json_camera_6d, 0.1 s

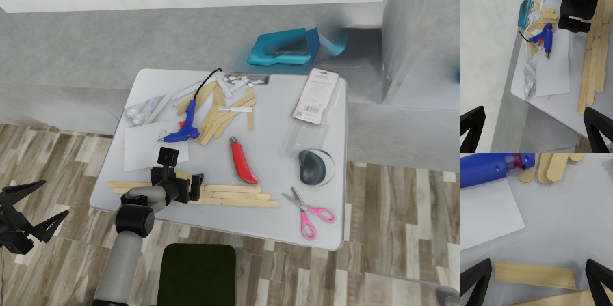R -122 60 794, 34 -33 88, 94 16 -30, 89. L -403 106 645, 67 -53 52, 26 83 50, 89. Camera 729, -20 -39 -90
{"right": {"position": [-0.122, 0.060, 0.794], "rotation": [0.045, -0.928, -0.369, 0.940, 0.164, -0.299], "gripper": 0.089}, "left": {"position": [-0.403, 0.106, 0.645], "rotation": [0.690, 0.197, -0.696, 0.265, 0.827, 0.496], "gripper": 0.089}}

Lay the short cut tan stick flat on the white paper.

{"right": {"position": [-0.126, 0.058, 0.788], "rotation": [0.047, -0.928, -0.369, 0.941, 0.164, -0.295], "gripper": 0.090}, "left": {"position": [-0.392, 0.101, 0.650], "rotation": [0.675, 0.138, -0.724, 0.314, 0.835, 0.452], "gripper": 0.089}}
